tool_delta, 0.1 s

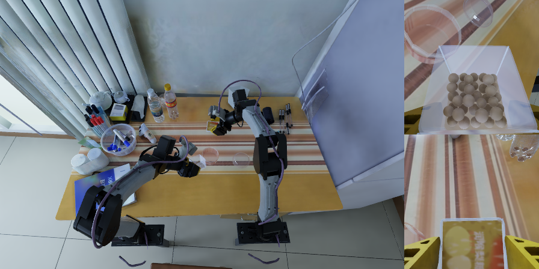R 45 851 543, -76 65 6, 9 1 100, 55. L -39 857 338, 75 64 13, 55 -50 -67, 55. Camera 971, -1 87 50, 100 1 0

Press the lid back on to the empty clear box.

R497500501500500501490 L500499501500499500490
